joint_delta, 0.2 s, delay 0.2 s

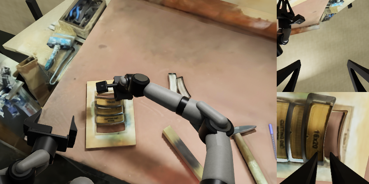R joints -66 12 -64 -85 7 44 -64, 475 104 43, -4 33 -94, 98 19 3, 22. L joints 30 69 125 -142 -6 -80 -55, 278 251 326, 93 -2 -36, 12 96 26, 89. Camera 29 18 999, 44 0 -90, 1 -100 1

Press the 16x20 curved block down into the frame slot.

R515497495509500498502501
